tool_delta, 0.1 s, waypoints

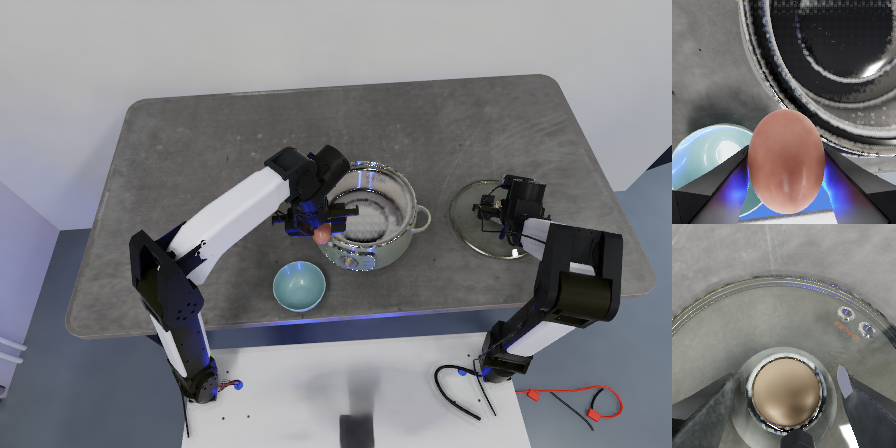R 397 857 555, 18 72 67, 97 -1 -25, 64. L -47 735 422, 11 99 12, 99 -11 2, 42. Camera 908, -2 86 51, 100 2 0

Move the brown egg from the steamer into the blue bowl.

R497499500501500500501 L459457510503498478492
